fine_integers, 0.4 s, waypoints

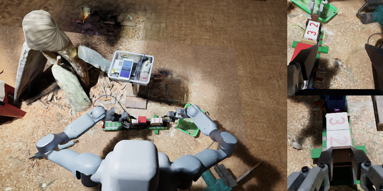R 409 -187 175, -3 70 -71, 100 2 -2, 26. L 334 40 316, -8 -86 -51, -95 -10 31, 71. Camera 25 -30 1568, 40 1 -92, 3 -100 0
40861,-18695,17485,-17411,-17645,-6933,2562,33408,4018,31638,17348,-13107,6562,7080

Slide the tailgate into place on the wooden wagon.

40853,-18711,17317,-17421,-17635,-6911,4106,33380,4021,31618,17343,-13106,6557,7174
